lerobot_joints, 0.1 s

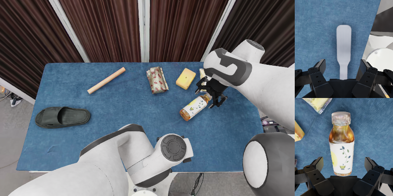R joints -4 26 -2 -113 19 121 -13, 540 -253 98, -25 28 -93, -76 -65 0, 82. L joints -12 4 -37 -154 9 156 -28, 269 -63 88, 2 2 -100, -96 -28 -2, 70. Camera 199 -8 883, 39 3 -92, 6 -100 -1
{"right_j1.pos": -3.8, "right_j2.pos": 26.1, "right_j3.pos": -1.9, "right_j4.pos": -113.4, "right_j5.pos": 18.7, "right_j6.pos": 121.4, "right_j7.pos": -13.4, "right_grip.pos": 97, "left_j1.pos": -12.0, "left_j2.pos": 3.7, "left_j3.pos": -36.5, "left_j4.pos": -153.8, "left_j5.pos": 9.4, "left_j6.pos": 156.4, "left_j7.pos": -28.2, "left_grip.pos": 82}

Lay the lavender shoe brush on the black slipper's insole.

{"right_j1.pos": -3.8, "right_j2.pos": 26.1, "right_j3.pos": -1.9, "right_j4.pos": -113.4, "right_j5.pos": 18.7, "right_j6.pos": 121.4, "right_j7.pos": -13.4, "right_grip.pos": 96, "left_j1.pos": -13.7, "left_j2.pos": 10.9, "left_j3.pos": -32.7, "left_j4.pos": -152.2, "left_j5.pos": 17.8, "left_j6.pos": 160.5, "left_j7.pos": -33.9, "left_grip.pos": 82}
